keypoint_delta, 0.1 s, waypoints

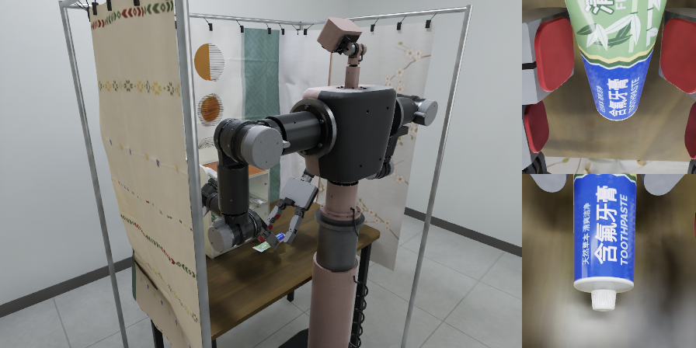R 64 725 1223, -49 75 -45, -69 -1 73, 106. L 40 747 1199, 47 79 39, -65 1 76, 37. Camera 805, 0 34 94, 100 0 0

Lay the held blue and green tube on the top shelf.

R500502500501499499501499500 L500500500503500497497500504
